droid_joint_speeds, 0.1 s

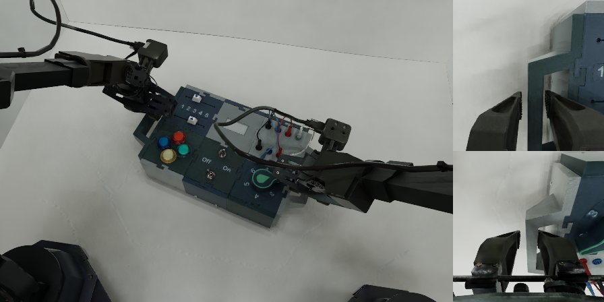R joints 37 5 50 -30 30 81, 254 -160 71, 24 -8 -97, 31 95 0, 23. L joints -14 17 28 -1 30 3, 398 197 74, 24 -8 -97, -29 -96 1, 23. Camera -22 -22 750, 45 5 -89, 12 -99 0

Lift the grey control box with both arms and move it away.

[-0.01, -0.01, 0.01, 0.00, 0.00, 0.00, 0.56, 0.00, 0.01, -0.01, 0.00, 0.00, 0.01, 0.56]
